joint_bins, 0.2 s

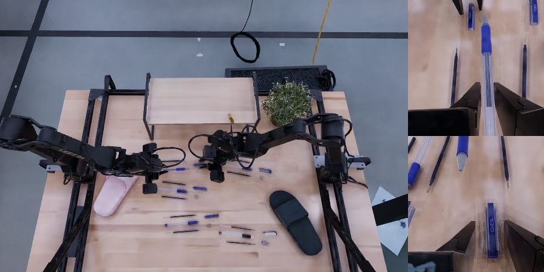R joints -9 116 57 13 -11 -6, 41 19 25, -8 70 -71, 100 5 -7, 24. L joints -3 76 20 8 -12 1, 12 154 50, 16 -68 -72, -99 -5 -16, 9. Camera -300 20 1051, 41 -1 -91, 0 -100 1

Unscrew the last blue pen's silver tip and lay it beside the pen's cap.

125 129 134 122 117 135 77 122 131 129 128 116 131 0
